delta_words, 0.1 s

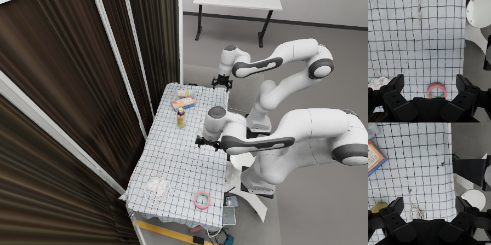R 271 847 931, -1 100 -1, 96 0 -27, 85. L 132 839 439, 0 100 3, 97 1 -24, 85. Camera 1164, 0 80 59, 100 0 0

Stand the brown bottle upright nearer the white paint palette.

R left 7 down 4 away 4 ccw 1 L left 3 down 1 away 7 ccw 2 close 25
